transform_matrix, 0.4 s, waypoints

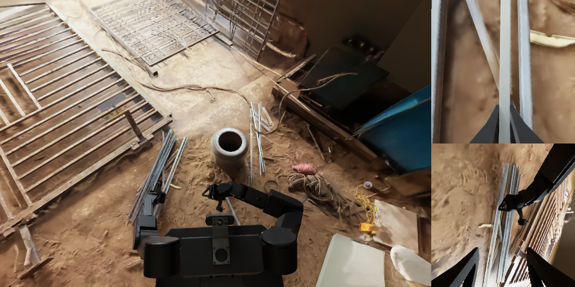R 349 46 290, 4 79 -61, 4 61 79, 49. L 463 349 41, 49 -14 -86, -29 -96 0, 10. Camera -111 28 1559, 53 -3 -85, -5 -100 0
right matrix: -0.999 0.035 0.036 0.349 0.050 0.612 0.789 0.046 0.006 0.790 -0.613 0.290; gripper: 0.049
left matrix: 0.824 -0.290 0.486 0.463 -0.252 -0.957 -0.145 0.349 0.507 -0.003 -0.862 0.041; gripper: 0.010

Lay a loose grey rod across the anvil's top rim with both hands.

right matrix: -0.997 0.072 -0.025 0.341 0.024 0.605 0.796 0.059 0.072 0.793 -0.605 0.280; gripper: 0.050
left matrix: 0.873 -0.267 0.408 0.462 -0.240 -0.964 -0.116 0.334 0.424 0.003 -0.905 0.076; gripper: 0.000
